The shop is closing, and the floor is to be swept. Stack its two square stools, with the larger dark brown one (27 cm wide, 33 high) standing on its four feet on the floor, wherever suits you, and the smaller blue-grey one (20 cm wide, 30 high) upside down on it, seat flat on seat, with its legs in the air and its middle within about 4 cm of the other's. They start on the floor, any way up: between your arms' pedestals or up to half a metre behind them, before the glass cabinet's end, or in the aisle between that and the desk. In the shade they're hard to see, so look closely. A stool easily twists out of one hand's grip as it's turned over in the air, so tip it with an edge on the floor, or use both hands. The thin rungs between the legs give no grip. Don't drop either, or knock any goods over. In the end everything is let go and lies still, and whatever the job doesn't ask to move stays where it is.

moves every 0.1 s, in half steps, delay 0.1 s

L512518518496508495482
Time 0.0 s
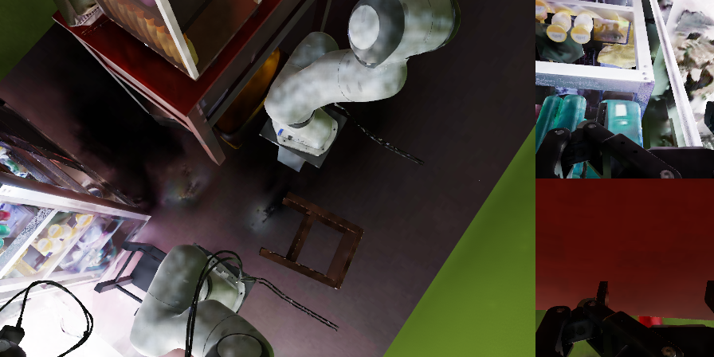C580 R484706472457587524451500413088e558647345 L339708215459588523450500414087e485656187

L523538538491516492482
L540564563484526487485
L552578571482534484495
L567586577479540481500
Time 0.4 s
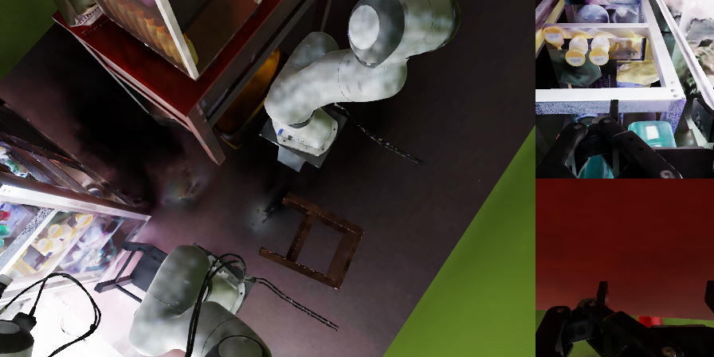C580 R484706472457587524451500413088e558647345 L347720226472594521434497425069e483655186

L572586576475542482500
L576584572473542483500
L575580568475544485500
L578574558474544487500
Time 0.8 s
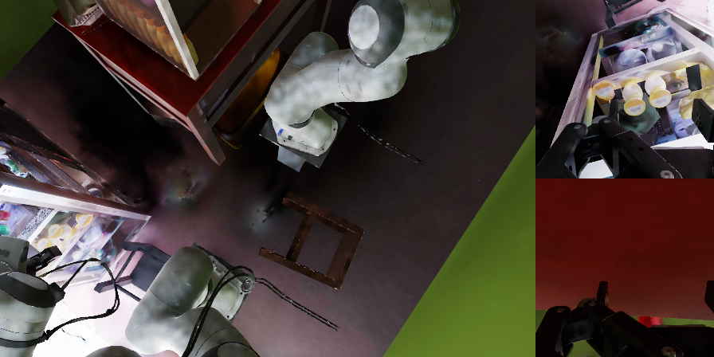C580 R484706472457587524451500413088e558647345 L363738242489599509413495451069e477653185

L580570554474544490500
L577564548474544490500
L576562544474544490500
L573556536474544493500
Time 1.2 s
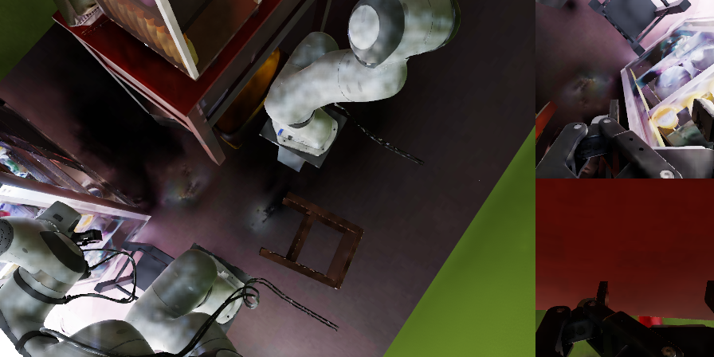C580 R484706472457587524451500413088e558647345 L380752252497600492401496483069e470650184

L573554533474546493500
L570548526474544493500
L564544525472544494500
L563540524472546497500
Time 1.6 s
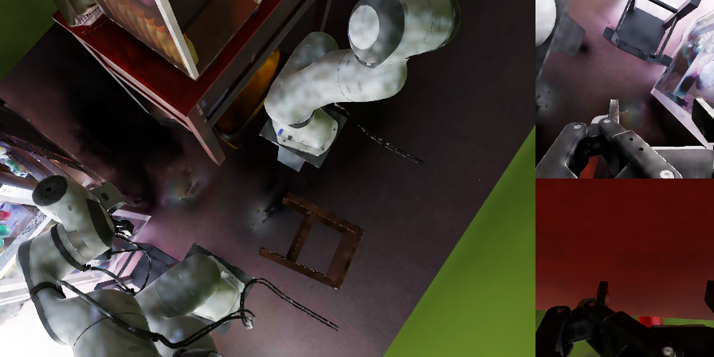C580 R484706472457587524451500413088e558647345 L395762258496596474402501518069e461645188

L565540520472546497500
L563536514475544497500
L561536512475544497500
L562534509476546499500
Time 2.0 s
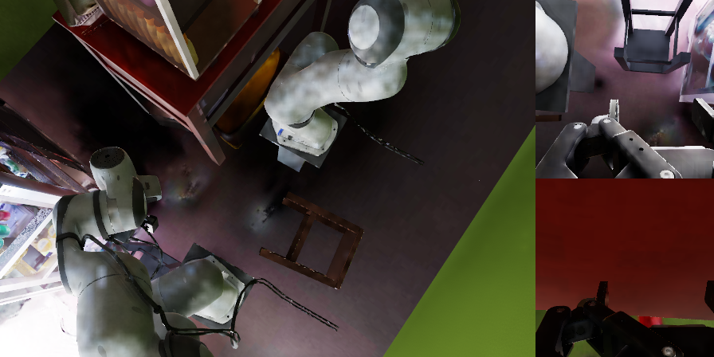C580 R484706472457587524451500413088e558647345 L408770261486590459414509550069e453640198

L563534508476548502500
L560530508478548502500
L558530507478548502500
L558530507481548502500
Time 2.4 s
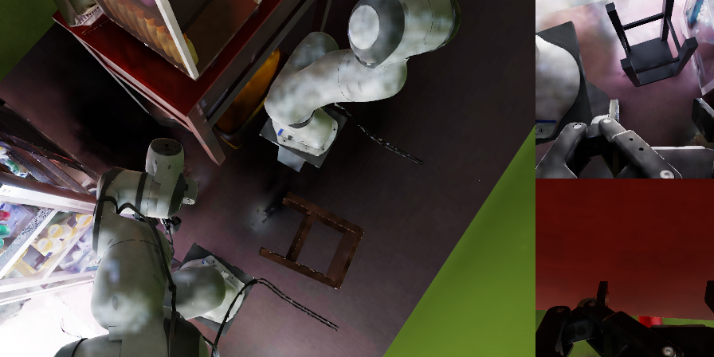C580 R484706472457587524451500413088e558647345 L421777262469582452437520575069e449638209

L560530508483550504500
L562528504484550503500
L562528504484550503500
L564528502487550503500
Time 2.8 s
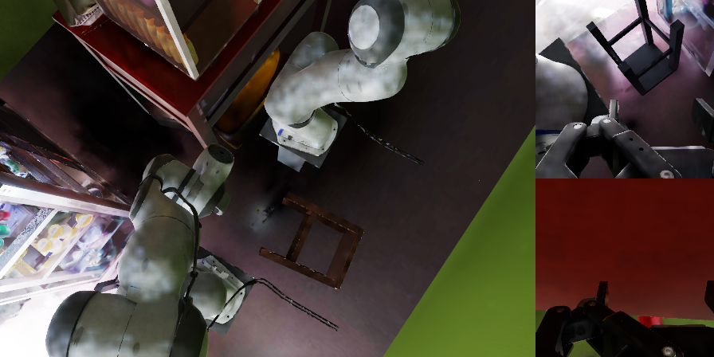C580 R484706472457587524451500413088e558647345 L433782263450576458468529590069e450637220

L567530500487550503500
L572530496490550503500
L574532496490550500500
L580534494490552500500
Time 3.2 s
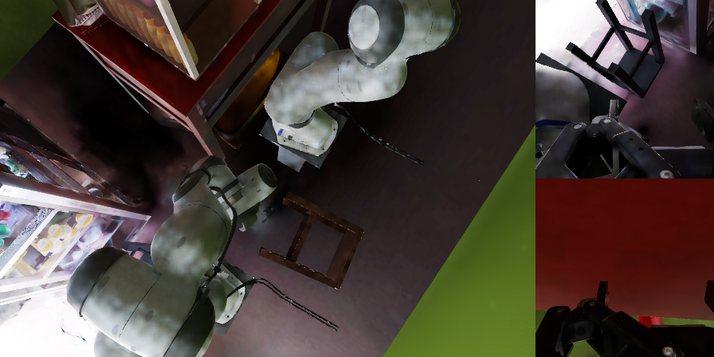C580 R484706472457587524451500413088e558647345 L448789263436572474504537593069e454639230

L583536492489552499500
L594544486492550496500
L599548482492550493500
L608552474491550492500
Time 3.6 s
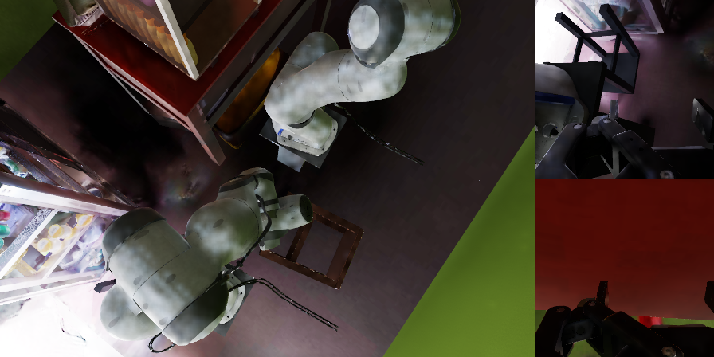C580 R484706472457587524451500413088e558647345 L465796260431572492535543583069e460642241

L614554472492550491500
L621560471496550488500
L621562469497550487500
L625562463497548484500e580556528
